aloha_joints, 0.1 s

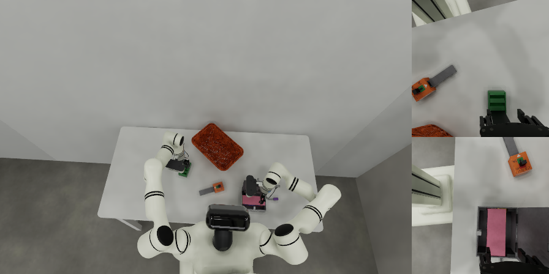R joints 45 72 -129 -108 71 88 -28, 263 -226 116, -1 1 -100, 100 -6 -1, 56. L joints -75 -89 148 32 -99 -73 -183, 436 203 119, 0 0 -100, 28 96 0, 53. Camera -90 48 1405, 48 1 -87, 0 -100 -1
[-1.303, -1.556, 2.584, 0.557, -1.723, -1.280, -3.199, 0.87, 0.779, 1.262, -2.250, -1.877, 1.243, 1.529, -0.492, 0.92]

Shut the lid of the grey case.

[-1.303, -1.556, 2.584, 0.557, -1.723, -1.280, -3.199, 0.88, 0.882, 1.173, -2.160, -1.888, 1.395, 1.618, -0.589, 0.68]
